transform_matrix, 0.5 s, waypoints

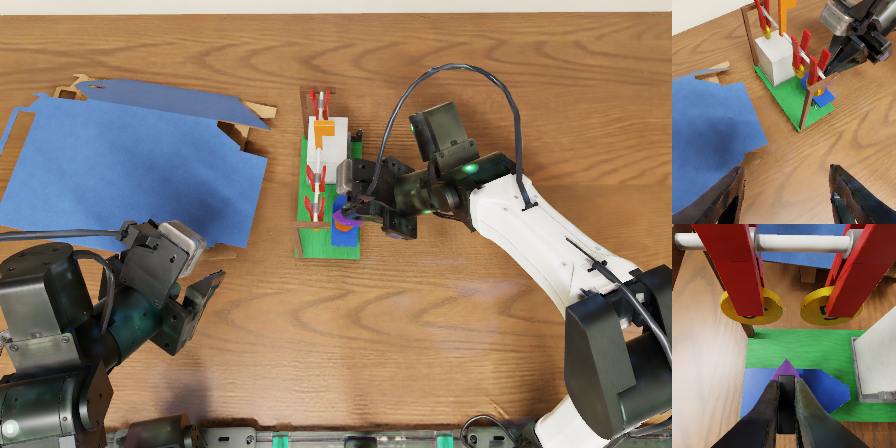R 332 12 118, 2 74 -67, 100 -3 0, 10. L 210 191 270, 64 -45 -62, -57 -82 1, 50. Camera 53 36 883, 32 0 -95, 0 -100 0
right matrix: 0.016 1.000 0.023 0.332 0.669 -0.028 0.743 0.012 0.743 0.004 -0.669 0.118; gripper: 0.010
left matrix: 0.514 -0.566 0.644 0.210 -0.348 -0.825 -0.446 0.191 0.784 0.006 -0.621 0.270; gripper: 0.050

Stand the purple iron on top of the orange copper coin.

right matrix: 0.035 0.999 0.023 0.334 0.672 -0.041 0.739 0.018 0.739 -0.011 -0.673 0.104; gripper: 0.004
left matrix: 0.512 -0.571 0.641 0.211 -0.352 -0.821 -0.450 0.190 0.783 0.005 -0.622 0.270
